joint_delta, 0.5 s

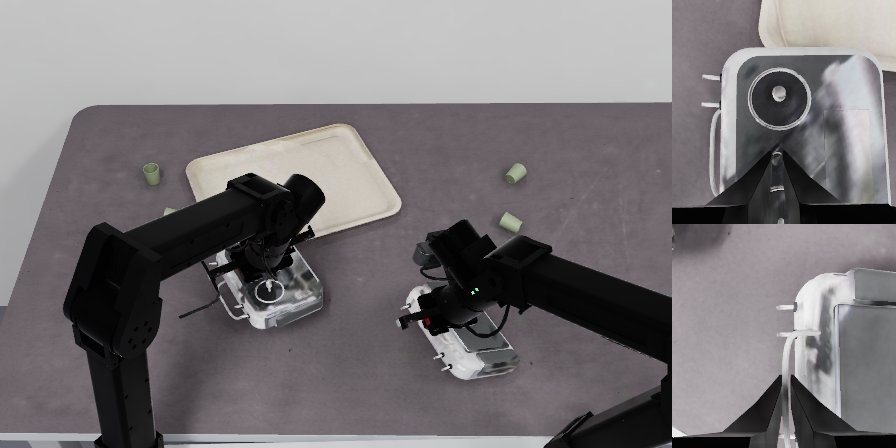R joints 38 71 50 -42 -3 17, 223 -119 97, 30 31 -90, 40 -90 -18, 6. L joints -37 100 78 -57 -23 -62, 326 146 105, 37 21 -91, 48 -88 -1, 8. Camera -392 40 979, 68 -2 -73, -2 -100 0

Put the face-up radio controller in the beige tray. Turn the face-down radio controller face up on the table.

R247506547409212335494 L601646694508528630492
